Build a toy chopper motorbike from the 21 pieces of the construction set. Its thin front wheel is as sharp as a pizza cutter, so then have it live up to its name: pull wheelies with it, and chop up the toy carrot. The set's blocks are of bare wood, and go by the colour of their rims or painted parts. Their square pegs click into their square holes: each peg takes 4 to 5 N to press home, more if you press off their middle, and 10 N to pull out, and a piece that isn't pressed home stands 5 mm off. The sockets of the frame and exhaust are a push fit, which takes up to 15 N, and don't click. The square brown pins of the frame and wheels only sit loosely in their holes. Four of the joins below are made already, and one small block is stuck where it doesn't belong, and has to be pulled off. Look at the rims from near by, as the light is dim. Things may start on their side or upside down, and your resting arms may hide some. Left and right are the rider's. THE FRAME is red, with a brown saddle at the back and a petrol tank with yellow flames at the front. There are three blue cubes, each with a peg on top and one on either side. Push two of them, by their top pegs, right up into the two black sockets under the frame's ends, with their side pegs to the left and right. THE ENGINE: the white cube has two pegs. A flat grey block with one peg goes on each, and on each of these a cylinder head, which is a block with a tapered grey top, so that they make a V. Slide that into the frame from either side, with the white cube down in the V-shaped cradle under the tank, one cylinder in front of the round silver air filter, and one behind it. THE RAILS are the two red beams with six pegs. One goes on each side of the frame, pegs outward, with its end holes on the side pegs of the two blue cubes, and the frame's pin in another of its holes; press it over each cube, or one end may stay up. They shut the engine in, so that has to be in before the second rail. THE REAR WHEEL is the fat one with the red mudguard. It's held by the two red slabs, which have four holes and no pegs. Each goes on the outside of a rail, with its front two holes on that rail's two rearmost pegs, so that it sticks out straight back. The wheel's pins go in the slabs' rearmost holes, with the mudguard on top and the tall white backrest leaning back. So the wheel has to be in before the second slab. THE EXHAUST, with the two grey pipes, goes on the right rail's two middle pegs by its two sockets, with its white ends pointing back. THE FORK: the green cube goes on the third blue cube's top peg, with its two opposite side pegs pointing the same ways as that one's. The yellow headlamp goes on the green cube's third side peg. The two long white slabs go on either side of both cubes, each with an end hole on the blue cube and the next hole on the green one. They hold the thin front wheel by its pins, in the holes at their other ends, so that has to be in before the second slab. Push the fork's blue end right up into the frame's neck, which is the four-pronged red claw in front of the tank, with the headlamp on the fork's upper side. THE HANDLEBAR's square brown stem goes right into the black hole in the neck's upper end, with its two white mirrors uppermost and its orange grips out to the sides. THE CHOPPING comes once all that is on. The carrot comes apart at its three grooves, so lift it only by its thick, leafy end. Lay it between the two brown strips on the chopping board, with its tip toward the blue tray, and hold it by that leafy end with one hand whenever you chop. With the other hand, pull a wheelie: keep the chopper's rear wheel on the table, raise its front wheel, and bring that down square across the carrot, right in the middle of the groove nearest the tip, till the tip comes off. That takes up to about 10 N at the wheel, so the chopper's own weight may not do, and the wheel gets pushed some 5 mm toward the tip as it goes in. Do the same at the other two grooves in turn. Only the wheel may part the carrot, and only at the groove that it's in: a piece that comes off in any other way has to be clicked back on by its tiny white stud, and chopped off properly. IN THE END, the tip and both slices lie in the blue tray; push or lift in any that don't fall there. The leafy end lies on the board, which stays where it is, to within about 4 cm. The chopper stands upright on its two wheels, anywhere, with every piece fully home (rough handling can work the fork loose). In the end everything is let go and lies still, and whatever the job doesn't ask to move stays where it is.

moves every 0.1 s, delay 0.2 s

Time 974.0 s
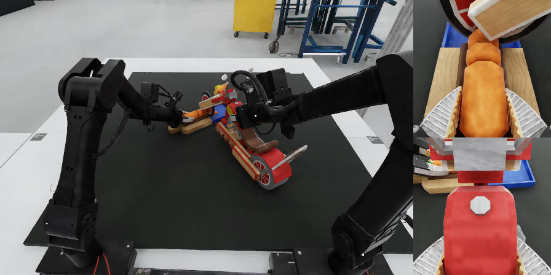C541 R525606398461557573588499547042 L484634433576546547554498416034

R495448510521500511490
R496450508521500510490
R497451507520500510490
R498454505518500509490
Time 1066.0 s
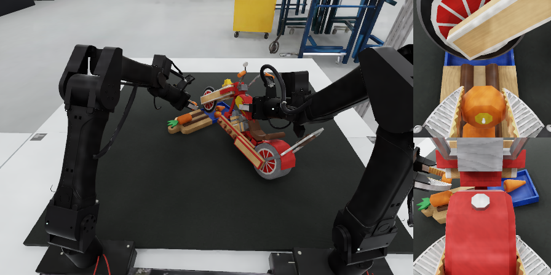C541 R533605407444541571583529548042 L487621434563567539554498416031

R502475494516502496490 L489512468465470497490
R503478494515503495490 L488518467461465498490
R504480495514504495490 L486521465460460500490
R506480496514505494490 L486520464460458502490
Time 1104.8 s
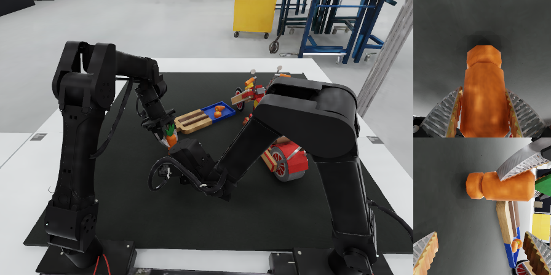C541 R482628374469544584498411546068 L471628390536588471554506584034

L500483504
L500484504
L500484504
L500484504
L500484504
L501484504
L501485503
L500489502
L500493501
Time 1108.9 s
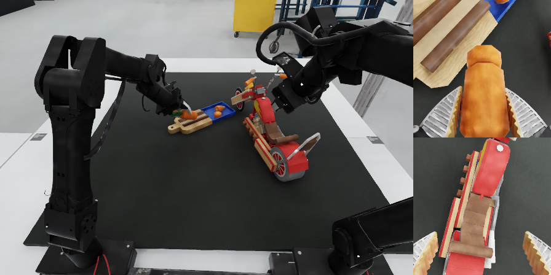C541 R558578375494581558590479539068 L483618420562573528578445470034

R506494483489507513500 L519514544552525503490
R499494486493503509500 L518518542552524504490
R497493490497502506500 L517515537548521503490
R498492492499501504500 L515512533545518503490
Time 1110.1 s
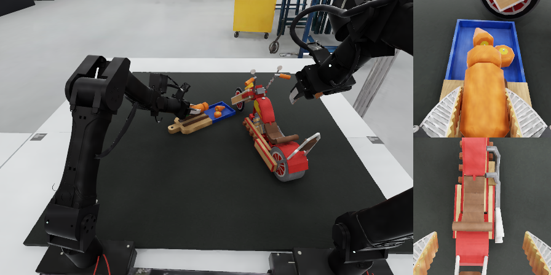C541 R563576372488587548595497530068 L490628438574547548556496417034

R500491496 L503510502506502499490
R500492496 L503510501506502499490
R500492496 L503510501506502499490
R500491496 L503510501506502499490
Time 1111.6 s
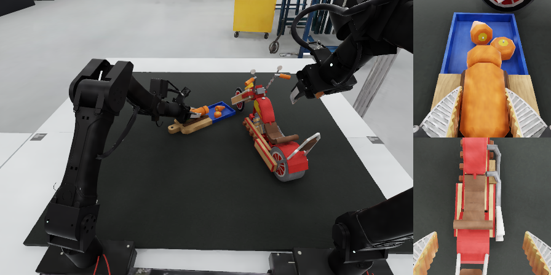C541 R563575372487587548596498529068 L491632438575545548555498416034

R500496498 L502496504505501499490
R501496498 L502496504505500499490
R501496498 L502496504505500499490
R501496498 L502496504505500499490
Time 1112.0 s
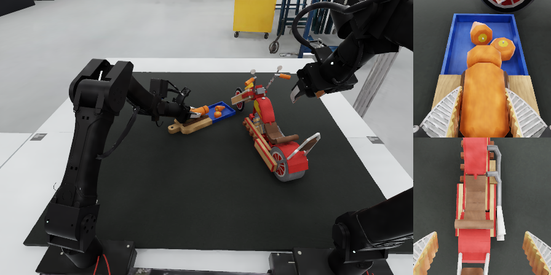C541 R563575371487587548596499529068 L491632438575545548555498416034

R500496498 L502496504505500499490
R500496499 L502495504505500499490
R500496499 L502496504504500499490
R500496499 L502497503503500499490
R500496499 L502498502
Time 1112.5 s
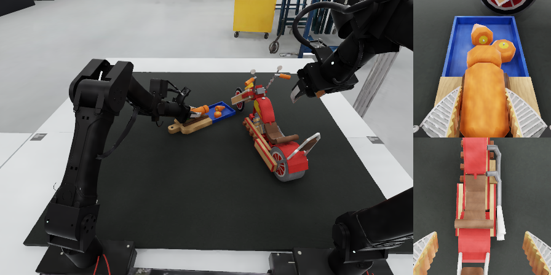C541 R563575371487587548596499529068 L491632438575544549555500416034

R500496499 L502499502
R500497499 L502499501
R500497499
R500498499
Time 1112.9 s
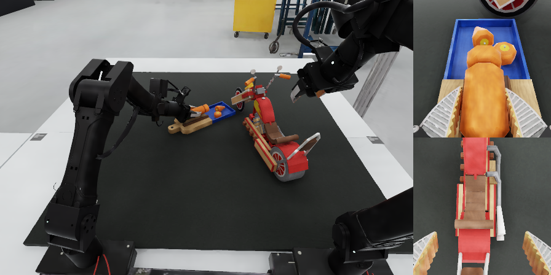C541 R563574371487587548596499529068 L491631439575543549555500416034

hold
hold
hold
hold
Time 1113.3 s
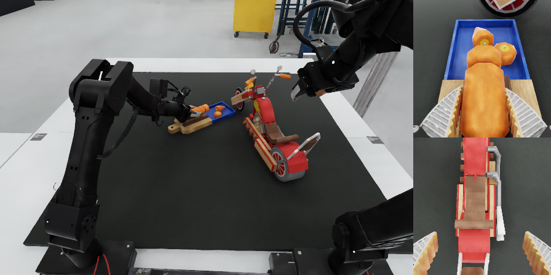C541 R563574371487586549596499529068 L491631439576543550555501416034

hold
hold
hold
hold
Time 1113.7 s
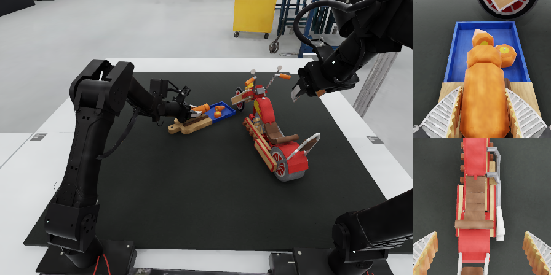C541 R563574371487586549596499529068 L491631439576542550554501416034

hold
R497505506502500500500 L500502500
R495510512504500501500 L502504499
R490520522507500502500 L502505499
R487528531510500503500 L502505499500501500490
R484529536512500503500 L501504500
R482526541515500503496 L500502501
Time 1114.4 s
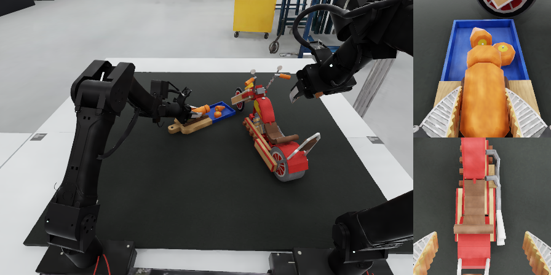C541 R562579374486585551596499527068 L492632438576542549554501416034

R482525544516500503500 L500501501
R482528546516500503500
R487521537512501502500
R488522536511501501500
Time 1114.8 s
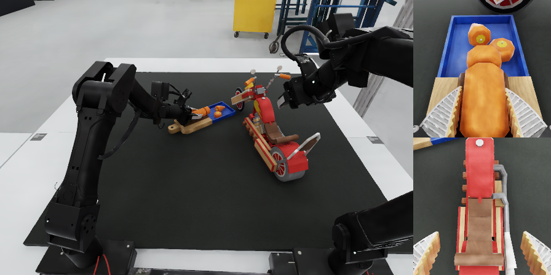C541 R558586381483579559596500528065 L492634438576543549554501416034

R489520535510501501500
R489526533508501501500
R492523525505501500500
R493519521505501499500
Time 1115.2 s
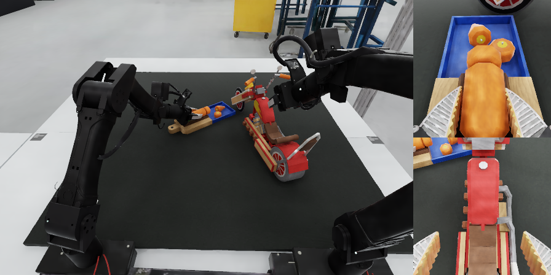C541 R554593391480573565596501528065 L492634438576542549554501416034

R494516519504501499500
R495520518503501498500
R496523515
R497521513
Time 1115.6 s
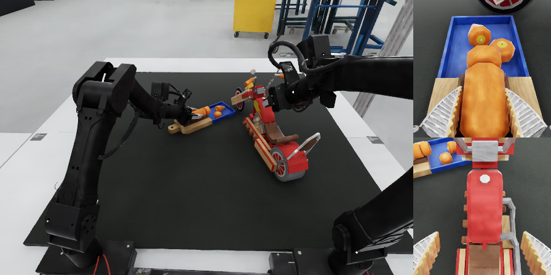C541 R552595396479570568596501528065 L492634438576542549554501416034

R498519511
R499519510
R498520510
R498521510
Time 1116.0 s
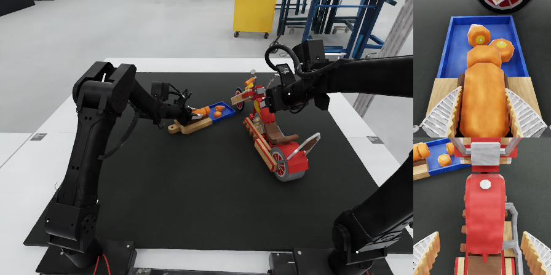C541 R552597398479570569596501529065 L492634438576542549554501416034

R498519508
R499516506
R500514505
R500514504
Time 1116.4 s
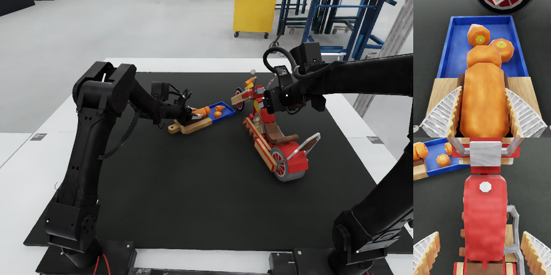C541 R551599400479570568596501529065 L492634438576542549554501416034

R500514504
R500515504
R500515503
R500515503
R500515503
R500515503
R500515503
R501514502
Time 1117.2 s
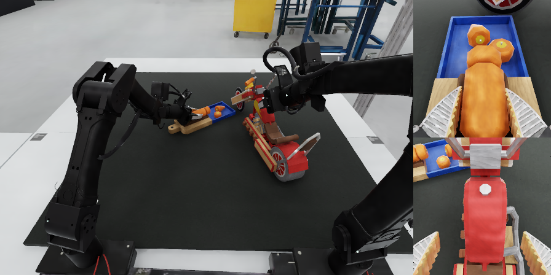C541 R551599400479569569596501529065 L492634438576542549554501416034

R502508502
R501502502
hold
hold
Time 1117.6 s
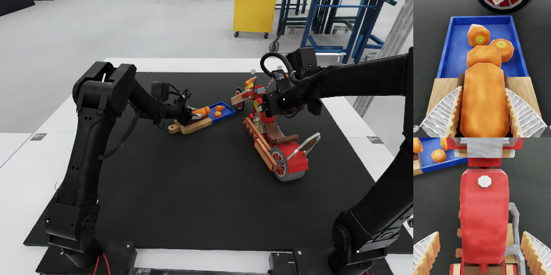C541 R551602401481570569596499528065 L492634438576542549554501416034

hold
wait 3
R499505503
R499508506
R498512510
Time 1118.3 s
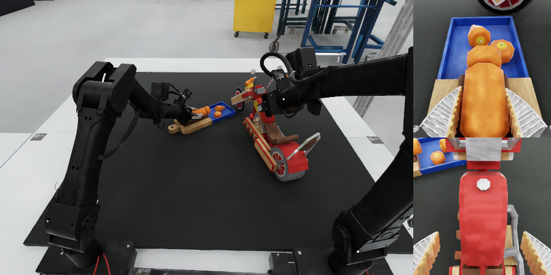C541 R551602401481570569596498527065 L492633438576542549554501416034

R497512512
R498507510
R498504511
R498501511
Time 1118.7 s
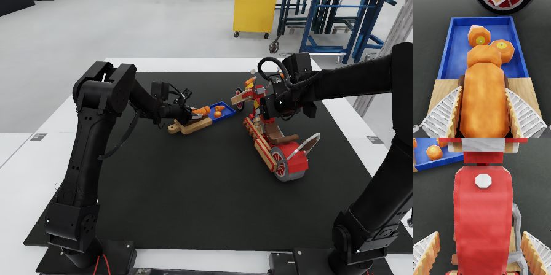C541 R551608403482572567596499528065 L492633438576542549554501416034

R498502511
R498500510
R497498511
R497498511
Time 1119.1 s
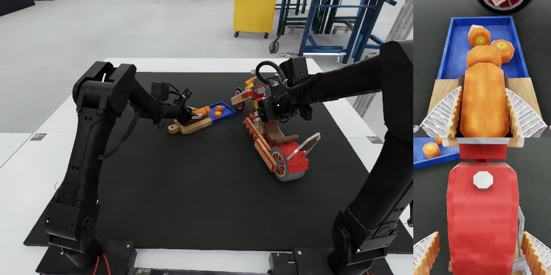C541 R550611405482572567596499528065 L492633438576542549554501416034

R497498512
R498495511
R498491510503500501500
R499489509503500501500
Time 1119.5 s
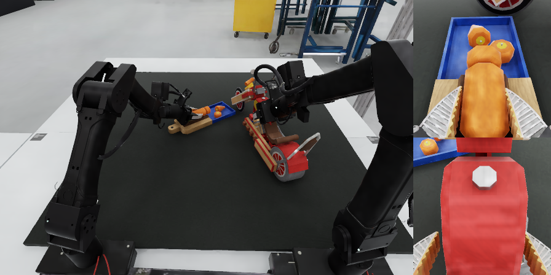C541 R550614406482572567596499528065 L492633438576542549554501416034

R499488509503500501500
R499488509503500501500
R499488509503500501500
R499488509503500501500
R499488509503500501460
R499490507503500501460
